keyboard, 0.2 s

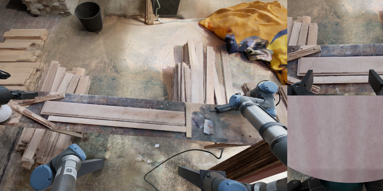R 682 979 322, 0 100 -2, 23 -2 -97, 59. L -547 599 261, 5 88 46, 100 0 -10, 87. Camera 1013, 0 92 38, 100 0 0

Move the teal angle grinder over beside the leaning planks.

R> r17 w1 x40
